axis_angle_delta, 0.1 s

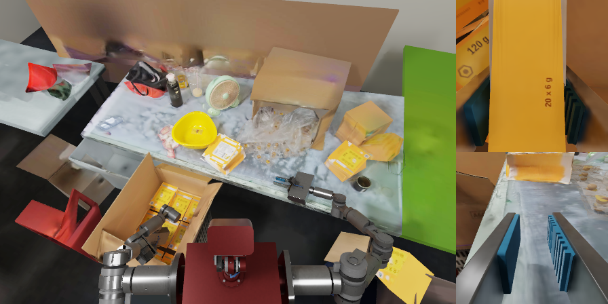R 506 -226 36, 44 86 -26, 89 -45 0, 21. L 219 456 -243, -56 39 -73, -27 75 61, 36. Camera -148 -14 1264, 56 2 -83, 0 -100 -3

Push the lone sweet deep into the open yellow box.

right position: 0.0 0.0 0.0; gripper: 2.0
left position: 0.0 0.0 -0.2; rotation: 0.56 0.17 -0.81 0.1; gripper: 3.2
